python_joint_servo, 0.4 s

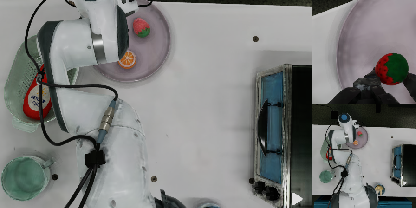R joints 9 61 3 -65 1 126 30, 750 151 48, 1 1 -100, -32 -95 -2, 31. Camera 503 21 1061, 4 -2 -100, 2 -100 2
arm.servo_j([0.160, 1.065, 0.044, -1.133, 0.014, 2.203, 0.516])
arm.gripper.move(0.031)

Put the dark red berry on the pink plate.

arm.servo_j([0.167, 1.142, 0.039, -1.035, 0.010, 2.171, 0.529])
arm.gripper.move(0.000)
